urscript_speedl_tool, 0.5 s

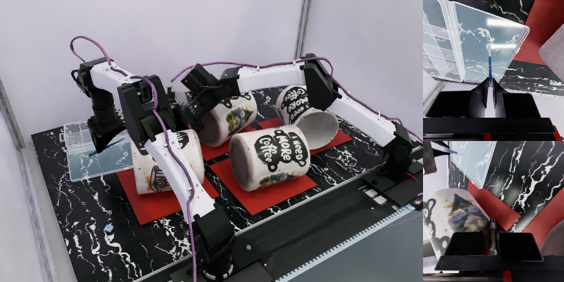R -102 687 905, -70 70 -13, 43 57 70, 0. L -328 677 876, 0 99 11, 56 9 -83, 7. Camera 752, 0 60 80, 100 0 0

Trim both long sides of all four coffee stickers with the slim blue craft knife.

speedl(in_tool([-0.013, 0.013, -0.002, -0.01, -0.08, -0.01]), a=5) # right
rq_move(255) # right
speedl(in_tool([-0.001, -0.017, 0.026, 0.00, -0.09, 0.09]), a=5) # left
rq_move(255) # left
